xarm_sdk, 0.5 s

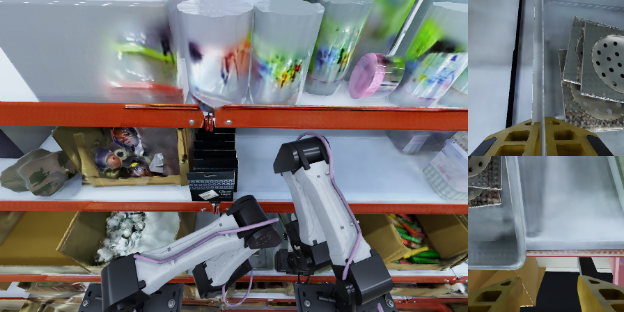R 150 -168 103, 21 14 -97, -4 -99 -15, 40. L 208 34 55, 73 -9 -67, 1 -99 15, 2. Camera -96 22 874, 70 -2 -72, 0 -100 2
right.set_servo_cartesian([149.8, -168.3, 103.2, -171.1, -11.6, -4.0])
right.set_gripper_position(360)
left.set_servo_cartesian([208.3, 34.4, 55.2, 167.7, -46.4, 9.8])
left.set_gripper_position(16)

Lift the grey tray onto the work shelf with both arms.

right.set_servo_cartesian([184.9, -134.2, 87.6, -170.0, -19.9, -0.8])
right.set_gripper_position(365)
left.set_servo_cartesian([200.1, 47.5, 51.6, 171.2, -45.9, 7.6])
left.set_gripper_position(0)
